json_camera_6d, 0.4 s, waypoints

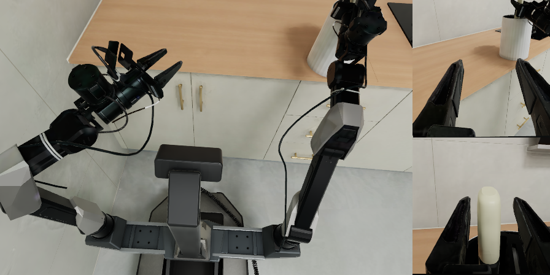R 415 -404 654, 24 -96 14, 97 22 -14, 43. L -83 -178 545, 73 -65 21, 67 63 -39, 52. Camera 797, 2 -53 -85
{"right": {"position": [0.415, -0.404, 0.654], "rotation": [-0.102, -0.171, -0.980, 0.965, 0.221, -0.139], "gripper": 0.043}, "left": {"position": [-0.083, -0.178, 0.545], "rotation": [-0.119, -0.432, -0.894, 0.671, 0.629, -0.393], "gripper": 0.052}}

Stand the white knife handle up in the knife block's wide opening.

{"right": {"position": [0.405, -0.383, 0.603], "rotation": [-0.107, -0.165, -0.980, 0.965, 0.219, -0.142], "gripper": 0.044}, "left": {"position": [-0.083, -0.178, 0.545], "rotation": [-0.116, -0.437, -0.892, 0.670, 0.628, -0.395], "gripper": 0.053}}
